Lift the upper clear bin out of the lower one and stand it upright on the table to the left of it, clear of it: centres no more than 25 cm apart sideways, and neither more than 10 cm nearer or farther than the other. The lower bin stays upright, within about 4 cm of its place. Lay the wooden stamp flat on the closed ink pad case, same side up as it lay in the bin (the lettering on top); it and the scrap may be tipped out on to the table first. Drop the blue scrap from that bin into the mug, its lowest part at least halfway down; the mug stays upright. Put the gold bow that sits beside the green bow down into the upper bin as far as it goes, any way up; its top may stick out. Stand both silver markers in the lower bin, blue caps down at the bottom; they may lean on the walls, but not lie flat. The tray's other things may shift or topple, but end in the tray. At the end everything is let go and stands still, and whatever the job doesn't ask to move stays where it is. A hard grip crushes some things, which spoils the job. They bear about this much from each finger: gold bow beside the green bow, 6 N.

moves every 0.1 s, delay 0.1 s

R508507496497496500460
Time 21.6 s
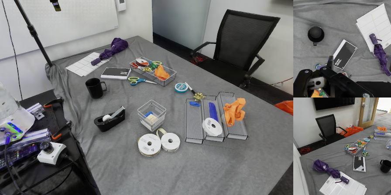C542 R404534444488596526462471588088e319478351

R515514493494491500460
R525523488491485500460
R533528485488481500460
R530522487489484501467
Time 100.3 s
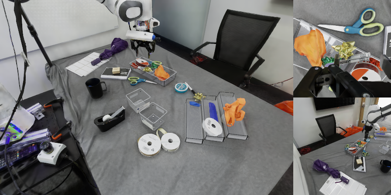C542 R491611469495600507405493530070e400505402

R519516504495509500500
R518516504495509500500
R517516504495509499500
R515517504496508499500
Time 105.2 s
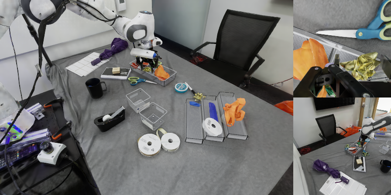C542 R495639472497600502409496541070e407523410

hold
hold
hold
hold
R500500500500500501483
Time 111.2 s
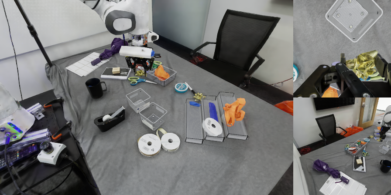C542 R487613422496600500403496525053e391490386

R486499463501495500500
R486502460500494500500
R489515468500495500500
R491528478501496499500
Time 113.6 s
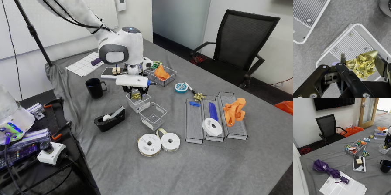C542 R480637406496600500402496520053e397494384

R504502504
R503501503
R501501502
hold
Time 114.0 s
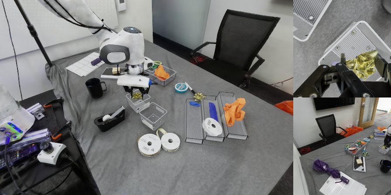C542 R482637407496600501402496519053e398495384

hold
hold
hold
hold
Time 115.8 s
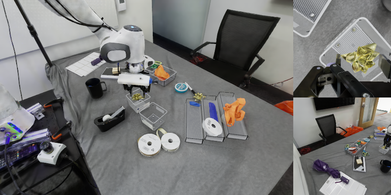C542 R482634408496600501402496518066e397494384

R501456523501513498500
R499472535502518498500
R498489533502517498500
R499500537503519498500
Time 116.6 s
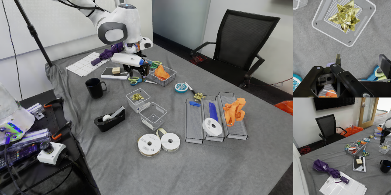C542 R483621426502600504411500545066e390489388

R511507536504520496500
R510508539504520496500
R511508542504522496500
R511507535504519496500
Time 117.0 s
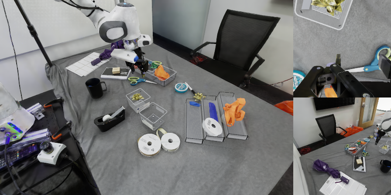C542 R484621437506600506421501561066e390491392

R511508539504520496500
R511508541505522496500
R511508535504519496500
R511508539504520496500
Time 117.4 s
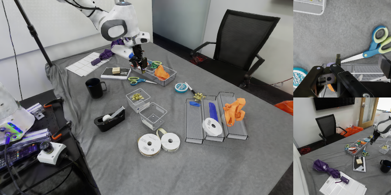C542 R485621449511599507434502575066e390493398

R512508542504522496500
R512507536504519496500
R512508539504520496500
R512509541504522495500
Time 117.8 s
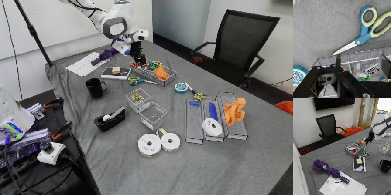C542 R486622460516598508449502586066e390497404

R512509535503519496500
R511509537503518496500
R512509535503518496500
R512508531503517496500
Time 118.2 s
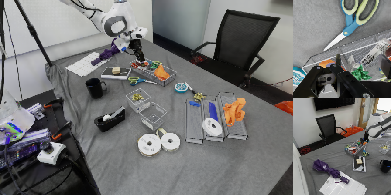C542 R487622471521598507466501594066e388500411

R511508525502514497500
R510508521502512497500
R509507517502511498500
R509507514501509499500
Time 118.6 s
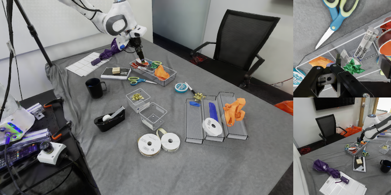C542 R489623479525597506478499598066e387504417

R507507512501508499500
R506507511501507499500
R505507510501507500500
R504507510501507500500
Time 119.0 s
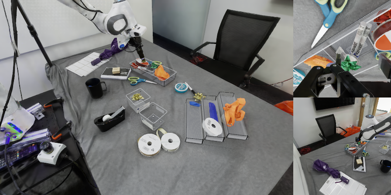C542 R490623483527596506484498599066e387507419

R504507509500507500500
R503507505500505501500
R503507503500504501500
R503507501500503501500
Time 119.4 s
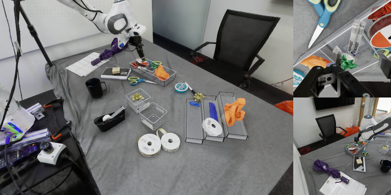C542 R491623486528596505488498599066e387508421

R503506499
R502506499
R501506499
R501506500
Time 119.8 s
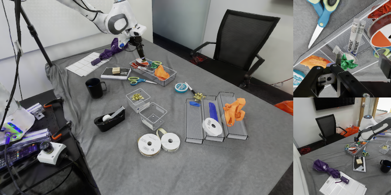C542 R491623486528596505490498599066e387509421

R500504500
R500502501
hold
hold
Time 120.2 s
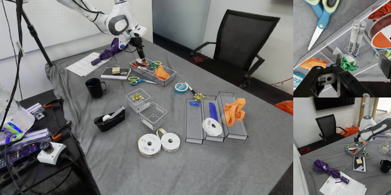C542 R491625486527596505491498600066e387510422

hold
hold
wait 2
R503511499500500500472
R506523500500500500472
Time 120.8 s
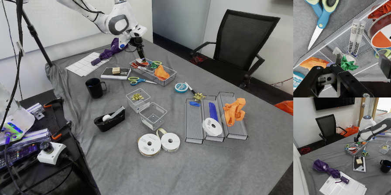C542 R491625486527596505491498600064e387511422

R510534500500501500476
R513539502500501500486
R514532503501500499495
R516528505
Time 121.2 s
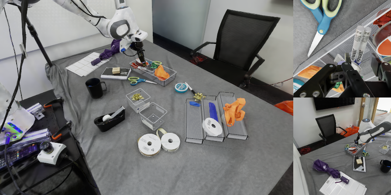C542 R492633485526597502492500600038e389515424

R515523506503500498500
R514520506503500498500
R511515506503500499500
R510513506503499499500
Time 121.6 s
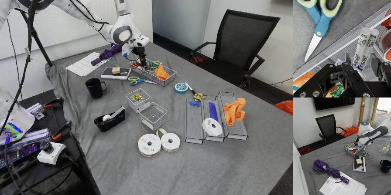C542 R494640485526596502492500600038e391521426

R509512506503499499500
R509512505503499499500
R508513504503499499500
R508514504503499499500
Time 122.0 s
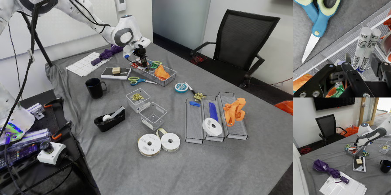C542 R495642485527596502492501600038e392524427

R508513504503499499500
R507511505503499499500
R506507505503500500500
R505505504504500500500
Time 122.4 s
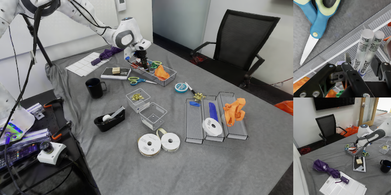C542 R496645485527596501492501600038e393526427

R505503504504500500500
R504502504503499500500
R504502504503499500500
R503502503
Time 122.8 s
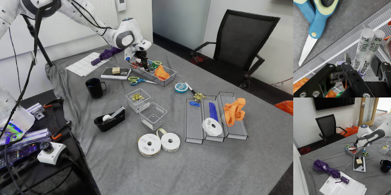C542 R497646486527596502493500600038e394527427

R502502502
hold
hold
hold
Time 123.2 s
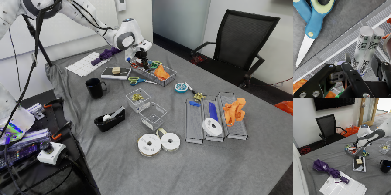C542 R497646486527596504493497600038e395527426

hold
hold
hold
hold
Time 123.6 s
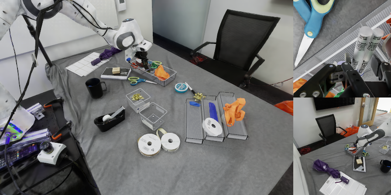C542 R497646487527596505492497600038e395527426

R500499499500500499462
R500499498500500499462
R500500498500500500466
R499500498499500500474
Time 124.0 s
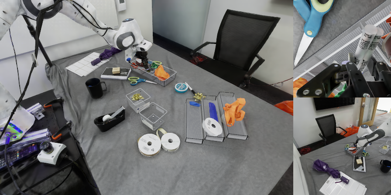C542 R498646487527596505492497600026e395527426

R499500498499500500474
R499500498499500500474
R499500498
R499500498
R499500498
R499500498
R496496498499501504490
R492492497499501507490
R485484497498501514490
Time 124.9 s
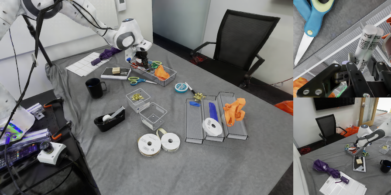C542 R497646487527596504491498600026e395527426

R478477497498501520490
R472469499499500526490
R470464503500500529490
R470453505501500529490
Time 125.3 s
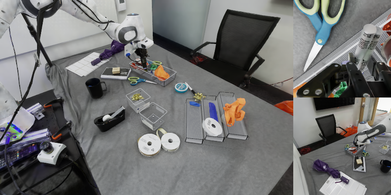C542 R491642484510600499493502600026e397525424

R471445507502500527490
R475436501503502523490
R478430494504503520490
R486444481504506516490
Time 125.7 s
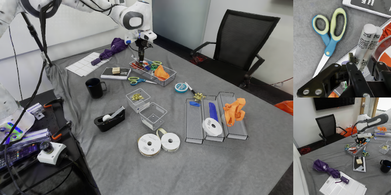C542 R484627482485599497494502600026e400523419

R493460471505509512490
R497476464506510510490
R494487471505509509490
R492491469505509508490
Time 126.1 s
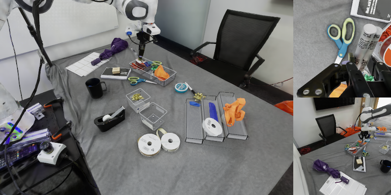C542 R485616472476597500502500600026e401517413

R492491468505510508490
R493490464505511508490
R493489470505509506490
R495488468505510506490
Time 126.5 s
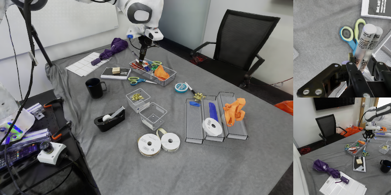C542 R486616461471596504512499599026e403514408

R495487466505510506490
R496487462505511506490
R495488470505509506490
R496488469505510506490
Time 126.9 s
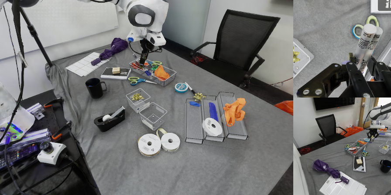C542 R488615449468594508522499598026e403510403

R496488467506511506490
R498488463506512506490
R496488471505510505490
R497487470505510505490
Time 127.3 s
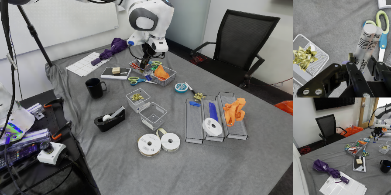C542 R489614436465593513532499595026e404508398

R497487469505510505490
R499487465506511506490
R498488473506510505490
R500488471506510505490
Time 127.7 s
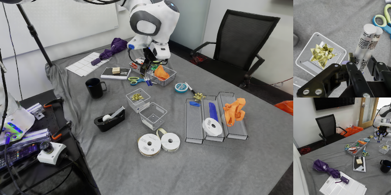C542 R490613424463591517541499591026e405506393

R500488470506510505490
R501487466506511505490
R500487474506510504490
R501487472506510504490
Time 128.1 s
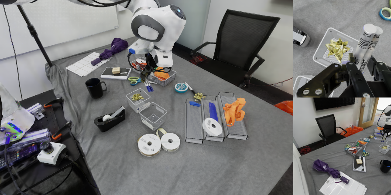C542 R492613412462590523550499587026e407506387

R502487471506511505490
R503487467506512505490
R503488475505510504490
R505489473505511504490
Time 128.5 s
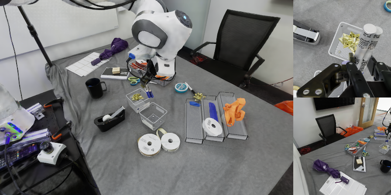C542 R492611400461588528558500581026e408506382

R507490472505511504490
R509491468505512505490
R510492476505510504490
R511508484504509503490
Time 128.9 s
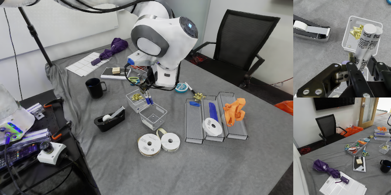C542 R492610388460586534565501576026e409506377

R511524492503507503490
R510532498503505503490
R510538503503504501490
R512537505502503500490
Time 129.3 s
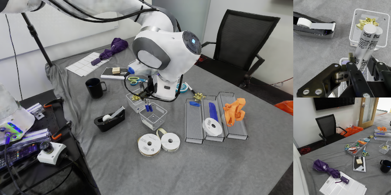C542 R492616383459584537570502572026e411510374

R513532507503502499490
R513525508503502498490
R514516508503501497490
R513512508504501497490
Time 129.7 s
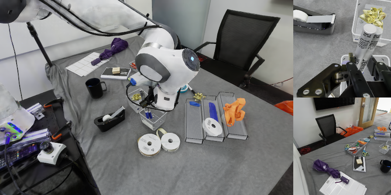C542 R492627382458583537571504571026e415515375

R513510509504501497490
R513509509504501497490
R512510509504501498490
R512510509504502498490
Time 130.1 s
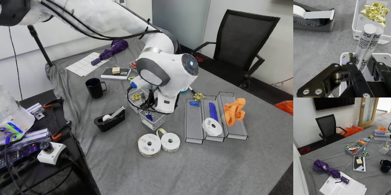C542 R492630382459583536570504571026e416517375

R512510509504502498490
R512510509504502497490
R512506508504501497490
R512503508504501497490
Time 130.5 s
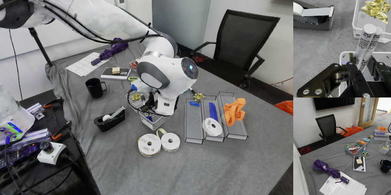C542 R492633382459583536570504571026e416518375

R512500508504501498490
R512499509504502498490
R512499509504502498490
R511499509504502498490
